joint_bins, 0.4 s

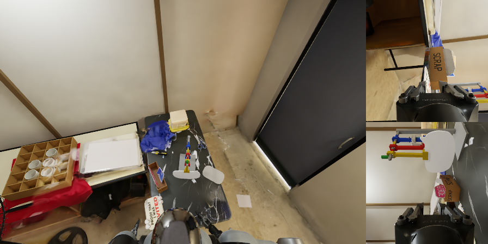R joints -67 23 -56 106 127 24 -58, 230 -117 171, 73 68 0, 0 0 -100, 32. L joints 114 -48 0 -78 -124 -16 66, 201 296 34, 96 -24 -11, 8 -13 99, 29. Camera -47 -12 1398, 66 -1 -75, -1 -100 1

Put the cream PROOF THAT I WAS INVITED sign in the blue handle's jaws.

127 128 128 128 128 128 128 76 114 99 126 166 140 150 156 74
